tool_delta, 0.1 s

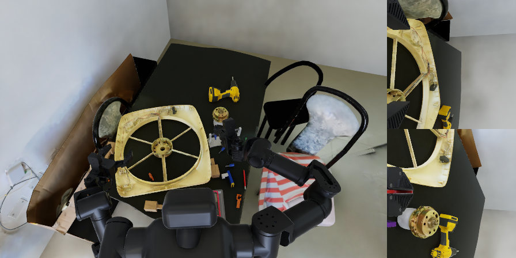R 110 973 679, -30 52 80, 94 1 34, 5. L -375 965 571, 25 27 93, 97 -2 -25, 108. Camera 1185, -1 82 57, 100 2 0

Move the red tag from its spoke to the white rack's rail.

R500540501495501501495
